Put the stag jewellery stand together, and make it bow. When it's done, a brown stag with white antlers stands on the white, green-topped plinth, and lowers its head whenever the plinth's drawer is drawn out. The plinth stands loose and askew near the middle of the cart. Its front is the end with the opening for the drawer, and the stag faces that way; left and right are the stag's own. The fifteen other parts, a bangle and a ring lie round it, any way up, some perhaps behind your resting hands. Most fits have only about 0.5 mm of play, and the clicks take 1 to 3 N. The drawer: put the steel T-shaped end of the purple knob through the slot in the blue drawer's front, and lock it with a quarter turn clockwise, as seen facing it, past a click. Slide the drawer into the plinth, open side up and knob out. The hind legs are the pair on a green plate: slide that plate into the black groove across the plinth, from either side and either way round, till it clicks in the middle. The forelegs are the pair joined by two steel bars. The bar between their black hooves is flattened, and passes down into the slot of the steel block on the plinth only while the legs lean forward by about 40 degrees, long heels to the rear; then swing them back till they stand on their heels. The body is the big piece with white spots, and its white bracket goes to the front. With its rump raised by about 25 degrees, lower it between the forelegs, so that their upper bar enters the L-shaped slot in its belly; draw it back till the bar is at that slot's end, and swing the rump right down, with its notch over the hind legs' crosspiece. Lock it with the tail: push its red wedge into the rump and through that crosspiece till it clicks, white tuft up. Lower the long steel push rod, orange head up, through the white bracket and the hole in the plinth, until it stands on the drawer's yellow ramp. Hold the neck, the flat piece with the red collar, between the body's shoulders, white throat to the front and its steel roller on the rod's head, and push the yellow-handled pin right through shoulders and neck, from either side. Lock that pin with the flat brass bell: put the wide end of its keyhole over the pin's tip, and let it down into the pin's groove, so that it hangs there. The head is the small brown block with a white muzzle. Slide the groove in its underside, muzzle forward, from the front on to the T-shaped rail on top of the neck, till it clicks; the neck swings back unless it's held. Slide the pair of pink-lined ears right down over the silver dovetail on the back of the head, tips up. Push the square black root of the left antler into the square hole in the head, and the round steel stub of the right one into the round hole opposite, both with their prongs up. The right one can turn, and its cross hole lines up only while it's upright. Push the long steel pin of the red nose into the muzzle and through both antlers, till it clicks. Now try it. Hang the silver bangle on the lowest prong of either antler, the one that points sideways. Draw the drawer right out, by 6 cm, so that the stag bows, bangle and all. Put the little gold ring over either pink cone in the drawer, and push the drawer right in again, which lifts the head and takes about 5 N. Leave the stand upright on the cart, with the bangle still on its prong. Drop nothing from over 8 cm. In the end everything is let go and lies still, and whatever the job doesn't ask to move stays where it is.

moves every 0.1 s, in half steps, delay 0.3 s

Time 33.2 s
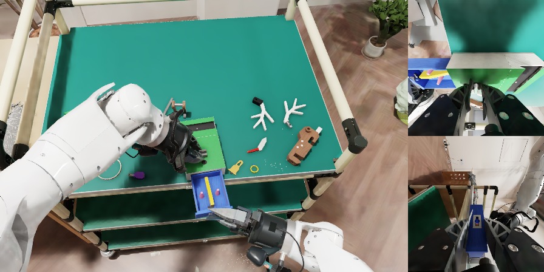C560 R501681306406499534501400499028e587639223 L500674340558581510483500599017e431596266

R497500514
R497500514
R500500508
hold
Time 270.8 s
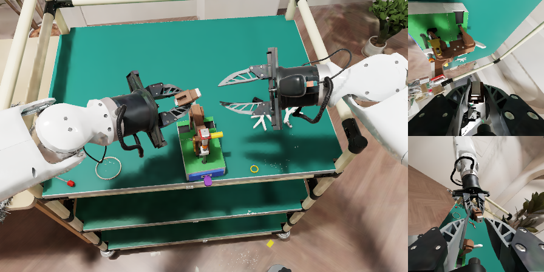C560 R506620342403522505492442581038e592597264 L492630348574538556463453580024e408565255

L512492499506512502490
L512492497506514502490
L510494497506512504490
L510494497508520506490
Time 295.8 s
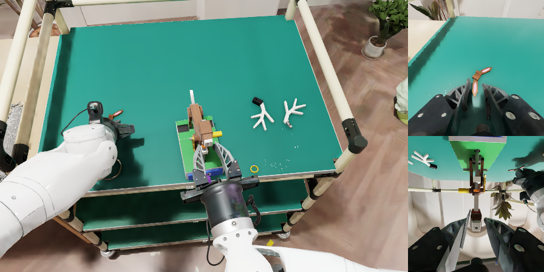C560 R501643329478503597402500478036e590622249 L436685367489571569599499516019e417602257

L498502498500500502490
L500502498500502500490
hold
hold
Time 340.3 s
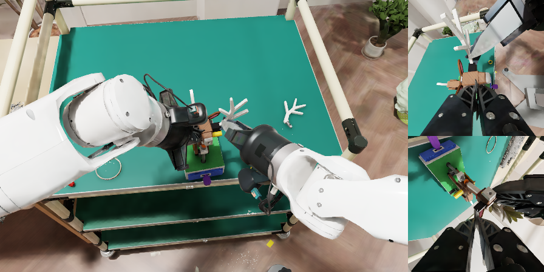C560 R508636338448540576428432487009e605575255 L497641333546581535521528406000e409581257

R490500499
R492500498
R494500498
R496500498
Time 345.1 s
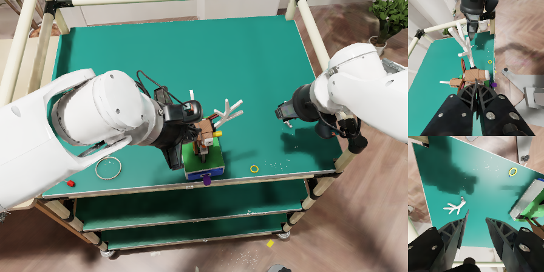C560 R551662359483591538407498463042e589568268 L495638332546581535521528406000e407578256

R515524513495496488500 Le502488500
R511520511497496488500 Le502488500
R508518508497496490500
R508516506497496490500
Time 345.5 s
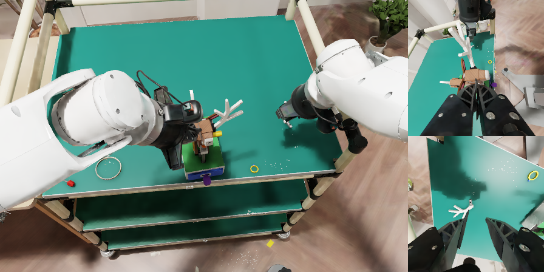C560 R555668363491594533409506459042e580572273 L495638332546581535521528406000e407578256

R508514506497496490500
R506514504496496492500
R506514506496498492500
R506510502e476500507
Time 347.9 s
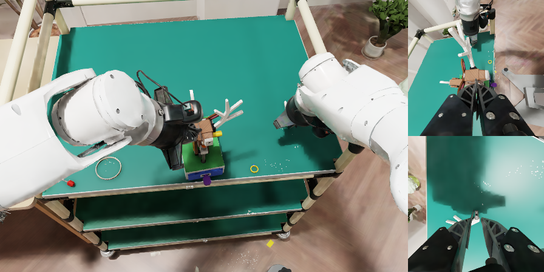C560 R559682365500596530412514454023e567583277 L495638332546581535521528406000e407576256

R502516502
R500510500500500500478
R500506498500500500478
R500504498500500500490
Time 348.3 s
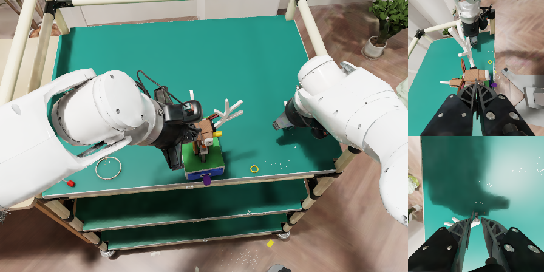C560 R559684366500596530412514454023e566585277 L495638332546581535521528406000e407576256

R500504496500500500494
R500504496500500500494
R500504496498500500494
R500504498
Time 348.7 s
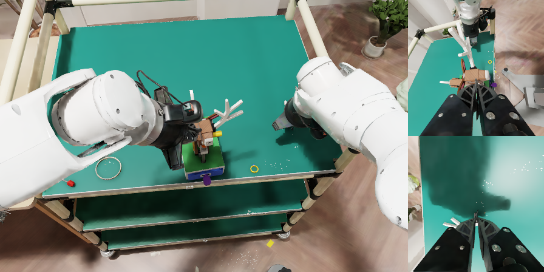C560 R559685366500595530413515454007e565586277 L495638332546581535521528406000e407576256

hold
hold
hold
hold
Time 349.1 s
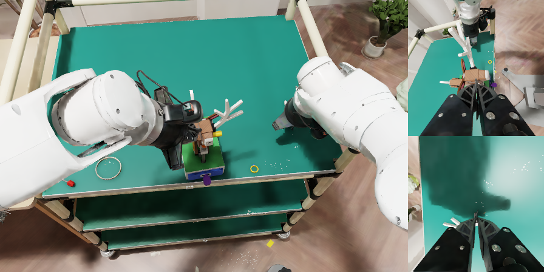C560 R559685367500595530412515454007e566586277 L495638332546581535521528406000e407576256

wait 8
R500472498504494500494 L514466495506512506514
R500442500506490500494 L527430489513524513508
R496410506514480499494 L552410493517528513512
R490398507520470499494 L568418496513526513507
R486402495518468499494 L582428500513526513513
R484404493520468499494 L586434505513524513509
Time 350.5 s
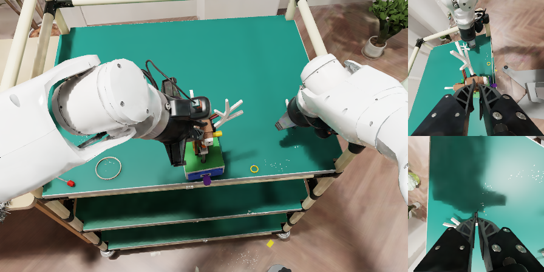C560 R559679365499595532415517449007e571579276 L499629331546582534509534406009e410571257

R481412489520468499494 L580466510513526513505
R483416487518470499494 L571490516515528515500e567490528
R488446493512482501494 L537506512509516511500
R486446491514482501494 L516502503
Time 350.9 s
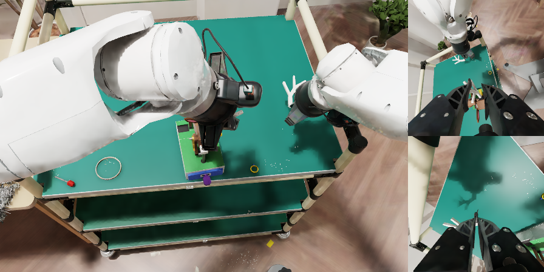C560 R557661364492590544430526434007e581563271 L516616330545583533488542410022e421561262

R483438485518472497494
R477426483520468499494
R475432479520468499494
R475438477520470499494
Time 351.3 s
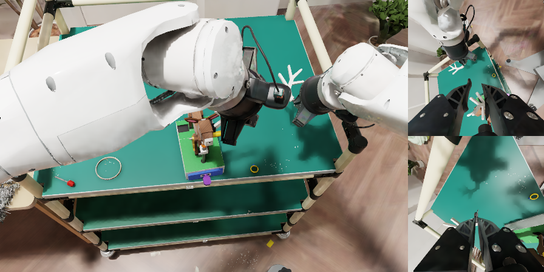C560 R554650361485585551442534426007e588554265 L523616331543584533476546415023e429560265

R473442475520470499494
R473446475520468499494e536490460
R473450475518468497494e534494462
R471454474518470499494
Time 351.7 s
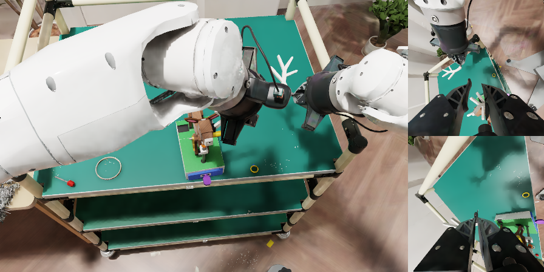C560 R548639356473577557461546420007e595548257 L523616332543584533476546415023e429560265

R469454476520468499494
R475464475520470499494
R475466475520470499494
R477474477520470499494
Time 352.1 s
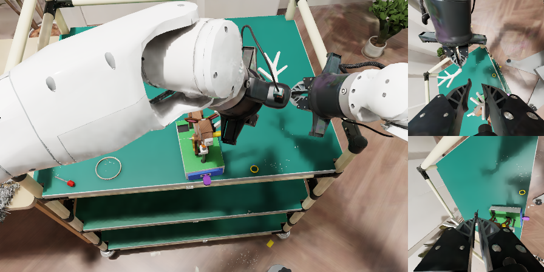C560 R543630350461570559481557420007e601547250 L523616332544584533476546415023e429560265

R479476479520468497494
R481482479518468497494
R483484483518470499494
R492490492510484501494
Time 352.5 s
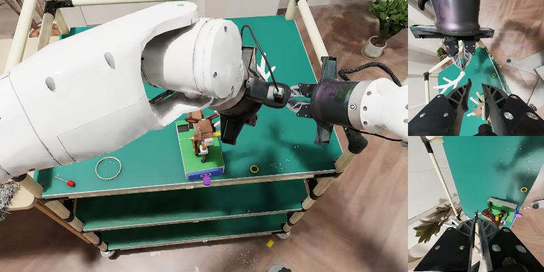C560 R537625345448562558500568427007e605547245 L522616332544584533476546415023e429561265

R494494494512484499494
R490494491516476497494
R496498496510484499494
R500498498512484499494
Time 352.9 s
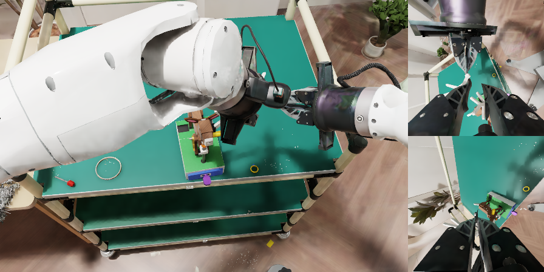C560 R533623341438557554514576436007e606548244 L522616332544584533476546415023e429561265

R496500496516476499494
R500502500510484499494
R502506504512484499494
R498504502516476499494
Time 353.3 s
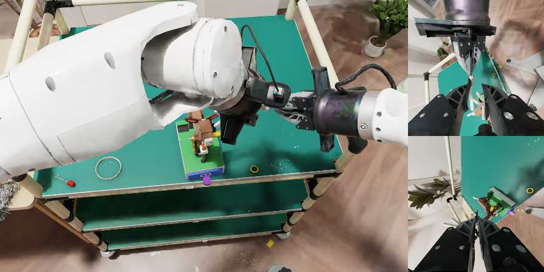C560 R531624338430553548525581447007e607550244 L522616332544584533476546415023e429561265

R504506504512482499494
R504500508506494498494
R502494506
R502492506
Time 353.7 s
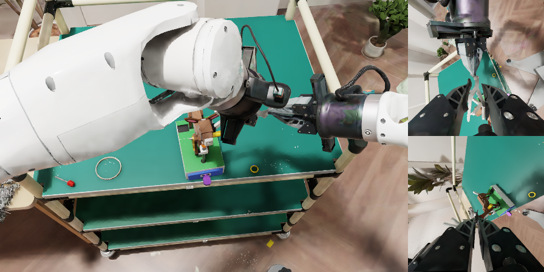C560 R531626337424550542532585458007e607552246 L522616332544584533476546415023e429561265

R502492506
R502492506
R502494504
R502496502
hold
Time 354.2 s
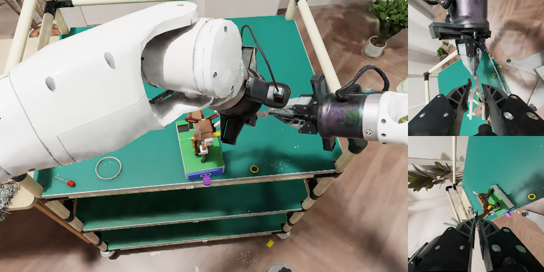C560 R531626338424549541533585460007e606553247 L522616332544584533476546415023e429561265

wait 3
L506512506
L509522511
L510524505
L508522502
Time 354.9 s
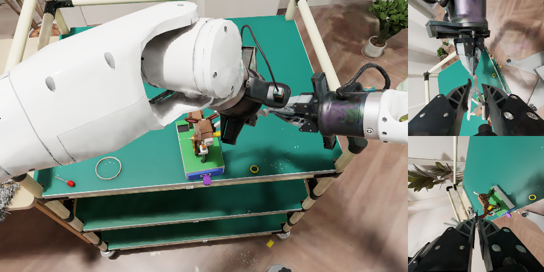C560 R531625338424549542533585460007e606553247 L522616332544583534477547415023e429561265

L510518505500502500500
L510518505
L506514502
L506514500
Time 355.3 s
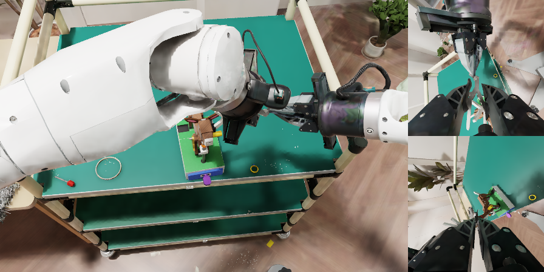C560 R531625338424549542533586460007e606553247 L524619334544583534477547415023e430563266

L508514502
L508516502
L506510500500502500476
L504506498500502500476
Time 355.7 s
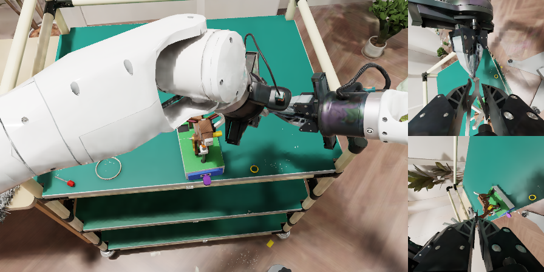C560 R531625338424549542533586460007e606553247 L525622335544583534477547415023e432564267

L502504498500500500490
L502502498500500500492
L502502498500500500492
L500502498500500500492
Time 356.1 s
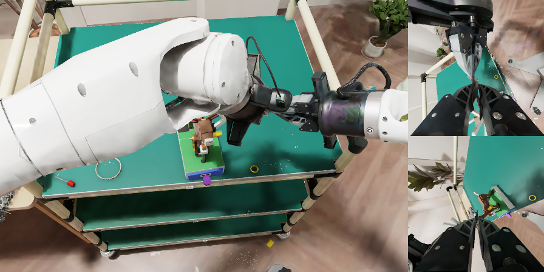C560 R531625338424549542533586460007e606553247 L526623335544583533476547415008e432565268

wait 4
R498500500500500500514
R498500500500500500513
R498500500500500500510
hold
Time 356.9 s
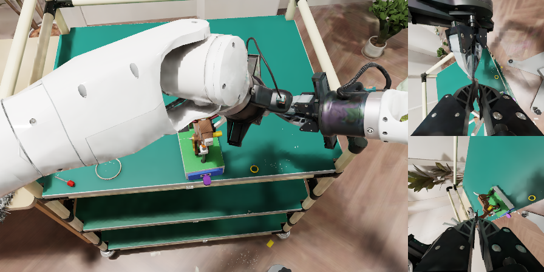C560 R531625338424549542534585460008e606553247 L526623335544583534477547415008e432565268

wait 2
R510494495494504504500
R523486489488510507500 L500496500
R520488493483514509500 L481490477510508505492
R508492496481514511500 L462482454518514509492
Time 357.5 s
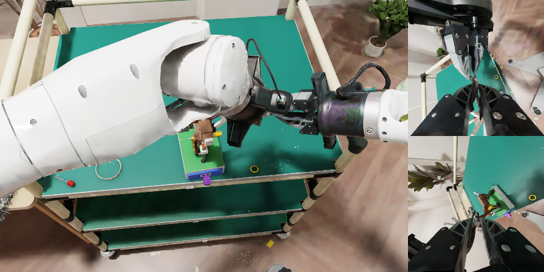C560 R531625338424549542533585459019e607552246 L526623335544583534476547415008e432565267

R504498498483512511500 L459482450520516509492
R504500498483512511500 L452492459518516509492
R504502498481514511500 L440502465518516509492
R504500498481514511500 L434506466518514507492
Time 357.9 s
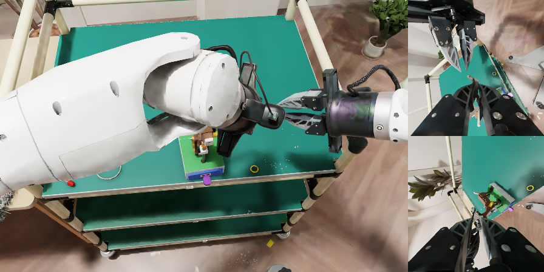C560 R533623337424548543522582447019e608552244 L521621329544582537469552420008e425563264

R504502498490508505500 L459504478512508505492
R504502500490508505500 L459510486510508505492
R502502500485512509500 L445516485516514507492
R502502498483512511500 L429522484516514509492e440520455
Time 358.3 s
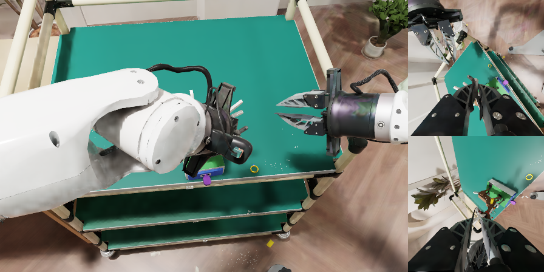C560 R533623336423548543511576436019e609552243 L510622322543580542459559431008e413561257

R502502496488508507500 L457514488510508505492e462518470
R504502498488508507500 L458518494510508505492
R502502498483512511500 L446526499516514509492
R502502500483514511500 L432532500518514509492
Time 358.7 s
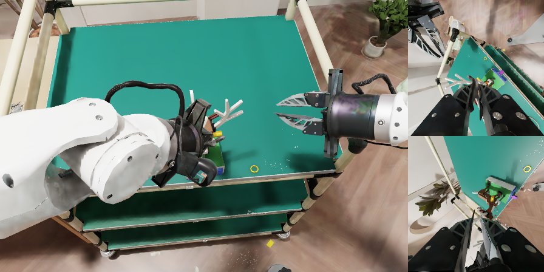C560 R533622336423547544501569428019e609552243 L499625320543577546450563441008e403563250

R498502496479514513500 L439534513522516509492
R498502496475516517500 L443538525523520511492
R498502498483512511500 L463530516514512509492
R498504498483512511500 L486522535514510509492
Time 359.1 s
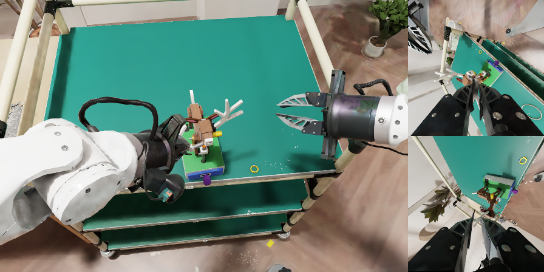C560 R533623336424546545489560421019e610553242 L489629320544574551441567455008e397565243

R496504498477516517500 L511516561523520511492
R498504496483510511500 L508518542516514507492e515518523
R496504496483510511490 L507510520506506504492e507516514
R494504498477516517490 L511502519506504502492
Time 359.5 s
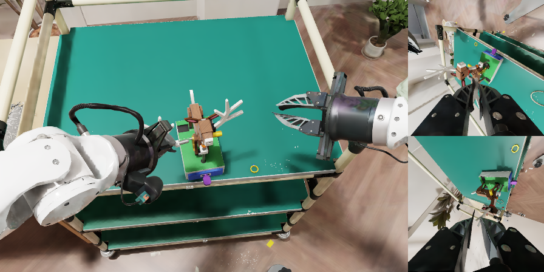C560 R533623336424545547475546415019e610554242 L484634326546569556432568472008e395567241

R492508496473516519494 L511498515
R492508494471516518500 L506500504
R492508496473518521500
R492508496473518521500
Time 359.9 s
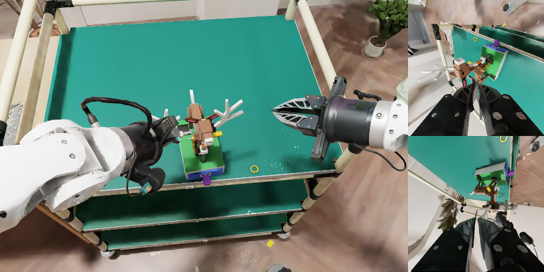C560 R532623335423543548462529412009e611555242 L485636331547567558428567480008e397569245

R492510494471516520500 L502498502
R490506495473516521500
R490508495473516521500
R490510495473516521500
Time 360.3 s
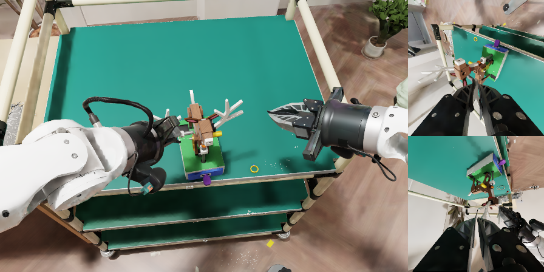C560 R530624334423542549448504415008e612557242 L486636332547567558428567481008e397570245

R490512495473516521500
R488512495471516520500
R488510495471516520500
R488510495473516521500e506522498
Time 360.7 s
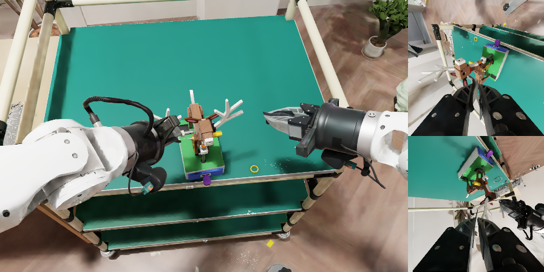C560 R528626334423539550439479424008e612559242 L486636332547567558428567481008e397570245

R488510495473514521493e506522498
R488510495473514523493
R488510497473516521500
R488514495473516521500
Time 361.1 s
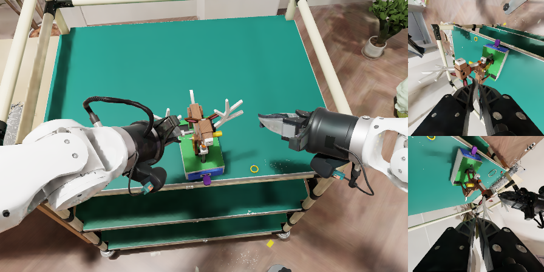C560 R525627333423538551436454438004e613562242 L486636332547567558428567481008e397570245

R486512495473514523500
R488512495471514522500
R488512495473514521500
R486512495473512521500
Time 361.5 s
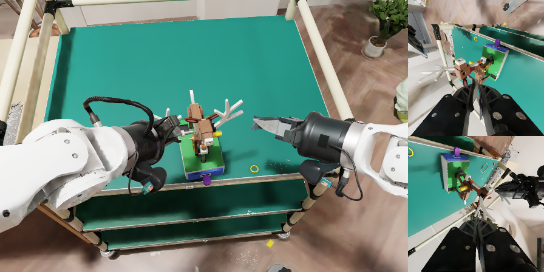C560 R523629333423536553439433457000e613564243 L486636332547567558428567481008e397570245

R484512495473512523500
R486512497473514523500
R488512497473514523500
R486512497473512521500
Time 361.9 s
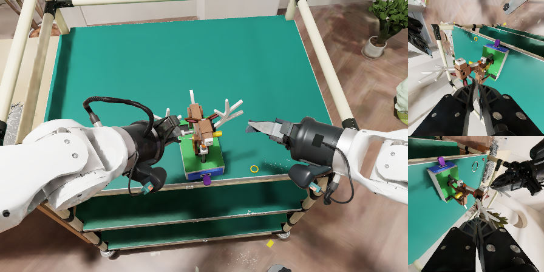C560 R520631333423534554448417479000e612566245 L486636332547567558428567481008e397570245

R486512497473512521500
R486510497473512523500
R486510497471512522500
R486510497473512523500e500520504
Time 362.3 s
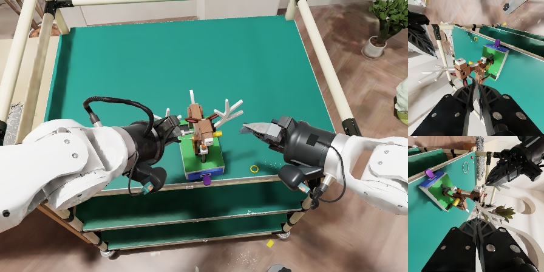C560 R518633333423532556462408501000e612568246 L486636332547567558428567481008e397570245

R486510497473512523500e502522502
R488512497473512525500
R488508499473512525500
R490508501473512523500
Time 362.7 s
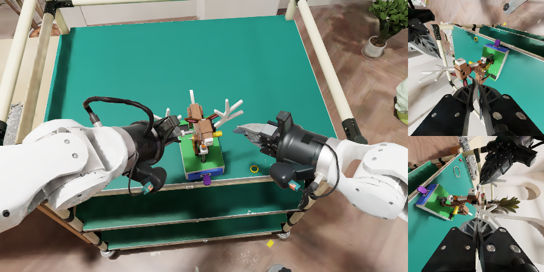C560 R515634333423531556479405524000e611571248 L486636332547567558428567481008e397570245

R490508501473512523500
R490508501473512523500
R492508502473512523500
R492506504475512523500
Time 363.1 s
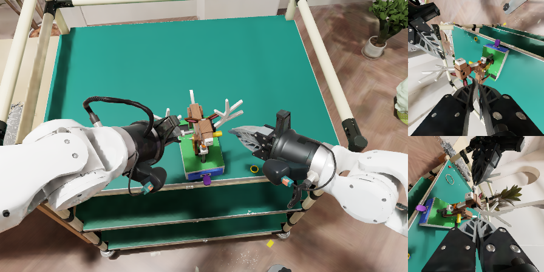C560 R512636332423529557499410544000e611574249 L486636332547567558428567481008e397570245

R492508504475512525500
R492506504473512525500
R494506504473512523500
R492504504475510523500
